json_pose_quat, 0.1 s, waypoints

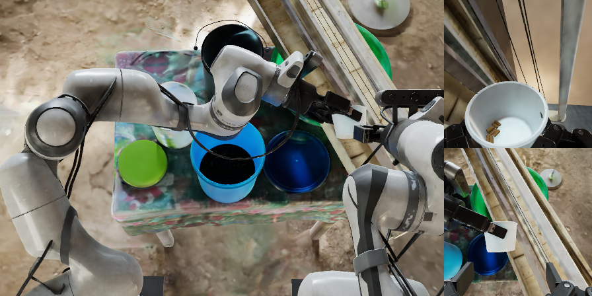R 346 -332 392, 48 1 -88, 2 -100 -1, 88. L 419 -299 258, -31 -91 -28, -16 -24 96, 77. Camera -75 -2 1471, 33 1 -94, 2 -100 0
{"right": {"position": [0.346, -0.332, 0.392], "rotation": [0.006, -0.969, -0.007, -0.246], "gripper": 0.088}, "left": {"position": [0.419, -0.299, 0.258], "rotation": [0.596, 0.783, -0.159, -0.077], "gripper": 0.077}}

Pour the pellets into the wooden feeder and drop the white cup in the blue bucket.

{"left": {"position": [0.426, -0.301, 0.261], "rotation": [0.601, 0.780, -0.150, -0.092], "gripper": 0.037}}
